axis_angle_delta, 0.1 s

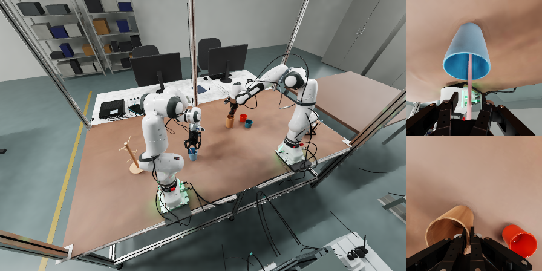R 506 -240 122, 1 0 -100, 54 -84 1, 9. L 182 299 138, -62 34 -71, -49 -87 1, 48. Camera -558 478 1093, 66 -25 -71, -35 -94 0

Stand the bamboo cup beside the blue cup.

right position: -0.8 -0.2 3.6; rotation: 0.22 0.95 0.24 0.8; gripper: 0.0
left position: 0.0 0.2 0.4; rotation: -0.56 -0.68 -0.48 0.5
